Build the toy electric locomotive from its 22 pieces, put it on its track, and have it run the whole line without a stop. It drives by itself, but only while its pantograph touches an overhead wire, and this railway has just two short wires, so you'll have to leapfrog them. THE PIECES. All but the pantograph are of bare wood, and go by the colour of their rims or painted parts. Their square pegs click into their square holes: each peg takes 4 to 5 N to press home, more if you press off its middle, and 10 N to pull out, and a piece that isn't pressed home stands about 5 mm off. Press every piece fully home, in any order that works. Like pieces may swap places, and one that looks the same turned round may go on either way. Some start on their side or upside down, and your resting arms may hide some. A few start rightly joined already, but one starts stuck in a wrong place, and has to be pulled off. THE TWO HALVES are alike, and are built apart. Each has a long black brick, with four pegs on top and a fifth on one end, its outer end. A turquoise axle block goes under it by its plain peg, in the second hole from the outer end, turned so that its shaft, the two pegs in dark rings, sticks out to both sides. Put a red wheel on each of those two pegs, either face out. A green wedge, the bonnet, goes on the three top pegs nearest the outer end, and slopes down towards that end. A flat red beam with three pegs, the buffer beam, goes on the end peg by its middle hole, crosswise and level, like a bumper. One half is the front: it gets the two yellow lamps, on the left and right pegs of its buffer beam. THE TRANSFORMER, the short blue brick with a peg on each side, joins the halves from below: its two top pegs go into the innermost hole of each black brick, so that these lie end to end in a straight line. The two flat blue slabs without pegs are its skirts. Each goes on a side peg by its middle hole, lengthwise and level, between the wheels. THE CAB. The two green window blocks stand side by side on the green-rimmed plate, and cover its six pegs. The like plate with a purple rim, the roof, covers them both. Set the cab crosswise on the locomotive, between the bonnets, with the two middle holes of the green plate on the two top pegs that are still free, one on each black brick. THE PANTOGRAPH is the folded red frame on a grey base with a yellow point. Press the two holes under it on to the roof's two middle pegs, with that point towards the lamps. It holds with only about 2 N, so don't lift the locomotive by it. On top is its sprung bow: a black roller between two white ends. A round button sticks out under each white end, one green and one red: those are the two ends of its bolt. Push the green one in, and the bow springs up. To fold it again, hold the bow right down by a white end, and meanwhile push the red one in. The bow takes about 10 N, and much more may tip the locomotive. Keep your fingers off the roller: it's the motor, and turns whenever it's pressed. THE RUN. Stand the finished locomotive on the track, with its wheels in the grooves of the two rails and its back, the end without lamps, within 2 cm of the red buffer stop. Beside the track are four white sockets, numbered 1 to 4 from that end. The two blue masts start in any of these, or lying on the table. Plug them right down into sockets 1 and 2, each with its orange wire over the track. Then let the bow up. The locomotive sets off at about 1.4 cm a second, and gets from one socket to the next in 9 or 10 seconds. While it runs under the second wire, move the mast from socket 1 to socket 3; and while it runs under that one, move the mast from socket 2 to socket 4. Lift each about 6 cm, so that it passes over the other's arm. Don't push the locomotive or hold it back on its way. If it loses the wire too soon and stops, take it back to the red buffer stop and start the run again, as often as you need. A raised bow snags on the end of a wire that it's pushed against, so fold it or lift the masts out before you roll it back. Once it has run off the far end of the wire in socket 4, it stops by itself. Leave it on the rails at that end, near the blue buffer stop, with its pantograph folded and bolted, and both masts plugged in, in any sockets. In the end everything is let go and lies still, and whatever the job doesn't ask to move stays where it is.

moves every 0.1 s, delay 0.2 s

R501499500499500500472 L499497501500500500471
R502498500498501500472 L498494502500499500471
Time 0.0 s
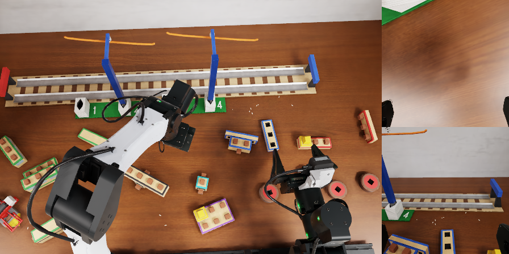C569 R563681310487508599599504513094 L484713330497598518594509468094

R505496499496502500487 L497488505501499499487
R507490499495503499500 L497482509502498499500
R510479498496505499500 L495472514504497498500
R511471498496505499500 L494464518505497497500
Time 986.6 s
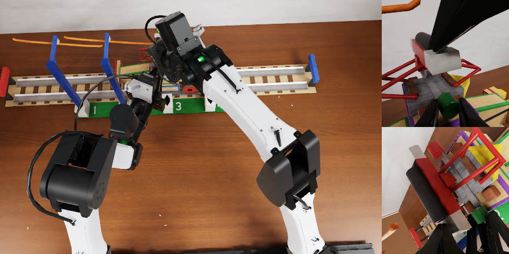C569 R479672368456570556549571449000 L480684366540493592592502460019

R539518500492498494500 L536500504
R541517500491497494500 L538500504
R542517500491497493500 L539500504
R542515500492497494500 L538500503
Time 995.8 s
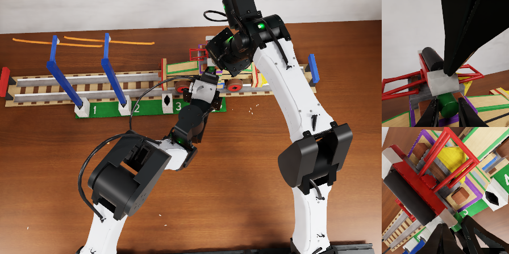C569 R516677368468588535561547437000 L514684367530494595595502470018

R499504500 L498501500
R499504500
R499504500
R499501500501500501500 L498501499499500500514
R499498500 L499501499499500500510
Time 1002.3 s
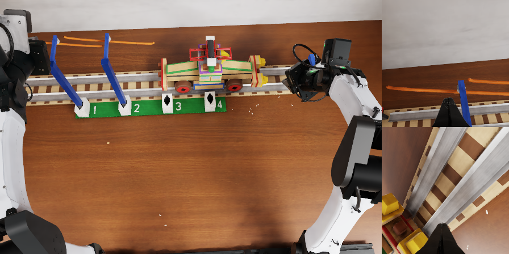C569 R570708371465580549547560436000 L411647363497547588600505501000

R496482502504499503500 L486480482503503498500
R498483502504499502500 L489489489504504498500
R499484502504500501500 L490501493504504498500
R499484502504500501500 L491503494503503498500
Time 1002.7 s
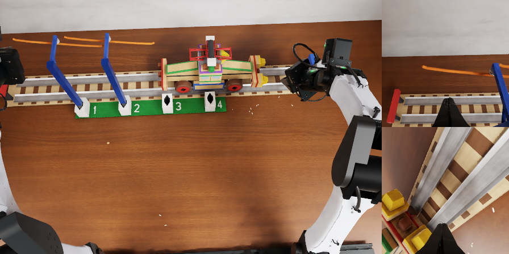C569 R569707371461578549546562437000 L400647357495549587600502505000

R499484502504500501500 L495522496500503497500
R499484501504500501500 L499533501499504497500
R500485501503500500500 L497545502498504496500
R500485501503500500500 L499537500497504496500
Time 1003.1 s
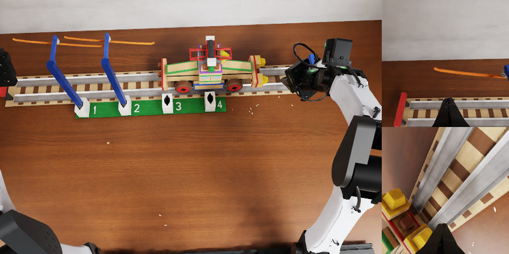C569 R568707372461578549546563437000 L395648357494545589600503506000

R500484502503500500500 L501539499497504496500
R500484502503500500500 L503538500499504497500
R500484502503500500500 L503546500499504497500
R500484502504500500500 L503542498497503496500
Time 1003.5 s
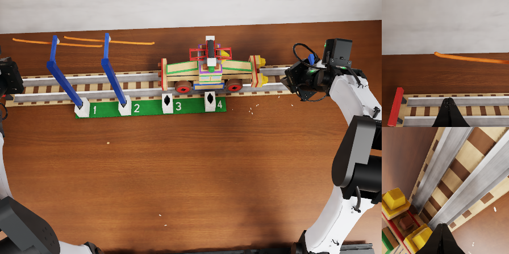C569 R568707371461578549546563437000 L393659358494545589600502505000

R500484502504500500500 L505543495496503496500
R500484502504500500500 L505541494498503497500
R500485502503500500500 L506547493498503497500
R500485502503500500500 L506541493497503497500
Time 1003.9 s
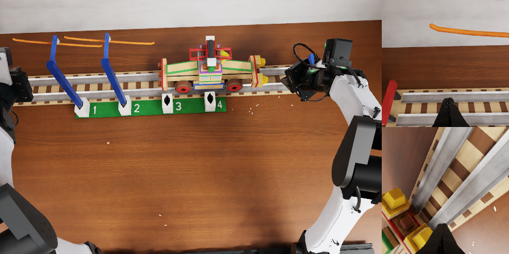C569 R568707371461578549546563437000 L393671359495545589600502505000

R500488502 L508541490497503497500
R500490502 L508536489499503498500
R500490501 L509538488498503497500
R500490501 L508532490497503496500
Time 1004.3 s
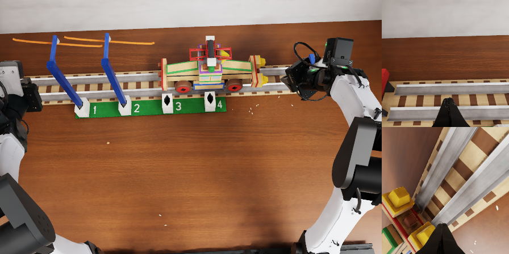C569 R568705372461577550546564438000 L394682357495545589600502505000

R500490502 L507526490497503497500
R500491501 L507521491499503497500
R500490502 L507521490499503497500
R500490501 L508521491498503497500
